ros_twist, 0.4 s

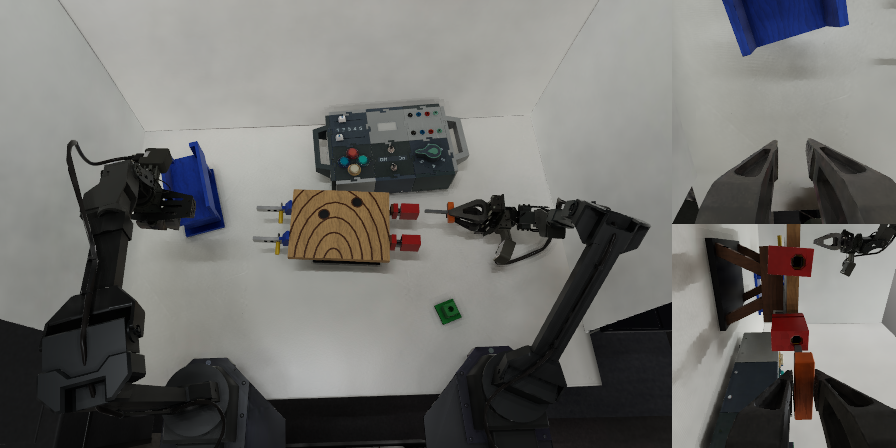R 382 -251 108, 9 100 0, -1 0 100, 12. L 329 363 216, 0 0 -100, -8 -100 0, 18. Camera -20 32 1017, 39 -1 -92, -4 -100 -1

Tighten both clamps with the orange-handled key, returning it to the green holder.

right_twist: {linear: {x: 0.000, y: 0.001, z: -0.002}, angular: {x: 0.00, y: 0.00, z: 0.00}}
right_gripper: {position: 0.000}
left_twist: {linear: {x: 0.000, y: 0.000, z: 0.000}, angular: {x: 0.00, y: 0.00, z: 0.00}}
left_gripper: {position: 0.018}
